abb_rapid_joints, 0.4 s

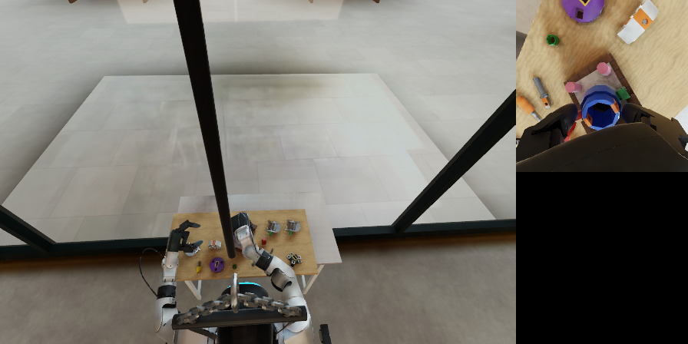R joints -59 -8 46 20 -67 32 48, 369 27 161, -2 3 -100, 83 57 0, 51, tips -29 47 127, -30 107 125, -58 39 54. L joints -18 39 -4 21 -15 -21 -3, 354 183 207, 31 -94 -17, 78 14 62, 49, tips 16 49 128, 16 103 126, 46 35 50. Camera -75 -17 1056, 66 -4 -75, -5 -100 1
T_ROB_R: MoveAbsJ [-59.2,-7.7,46.1,19.7,-67.0,32.0,47.6], vmax, fine, tool0;
T_ROB_R: g_MoveTo 51.2;
T_ROB_R: Set_thumb [-28.7,46.5,126.5];
T_ROB_R: Set_index [-29.6,106.9,124.6];
T_ROB_R: Set_middle [-57.7,38.8,53.5];
T_ROB_L: MoveAbsJ [-17.9,39.0,-3.8,21.2,-15.4,-21.1,-2.8], vmax, fine, tool0;
T_ROB_L: g_MoveTo 49.3;
T_ROB_L: Set_thumb [15.9,48.6,127.6];
T_ROB_L: Set_index [16.1,103.4,126.2];
T_ROB_L: Set_middle [46.4,35.0,50.3];

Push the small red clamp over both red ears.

T_ROB_R: MoveAbsJ [-61.2,-8.4,45.5,18.9,-66.6,31.7,49.8], vmax, fine, tool0;
T_ROB_R: g_MoveTo 58.0;
T_ROB_R: Set_index [-29.5,106.5,124.5];
T_ROB_L: g_MoveTo 54.8;
T_ROB_L: Set_index [16.1,103.2,126.2];
